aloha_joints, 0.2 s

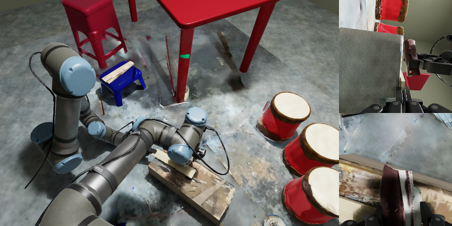R joints -55 -105 -99 -69 91 -6, 528 -95 147, -2 -2 -100, 65 -76 0, 52. L joints -74 -118 -153 -66 -20 -299, 414 27 96, 59 -79 14, 2 19 98, 5. Camera 260 -400 1034, 29 51 -81, 87 -49 0
[-1.286, -2.062, -2.669, -1.161, -0.355, -5.213, 0.06, -0.960, -1.831, -1.736, -1.204, 1.580, -0.103, 0.60]

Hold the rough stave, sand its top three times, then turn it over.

[-1.293, -1.990, -2.657, -1.375, -0.379, -5.060, 0.00, -0.962, -1.810, -1.769, -1.180, 1.581, -0.070, 0.14]
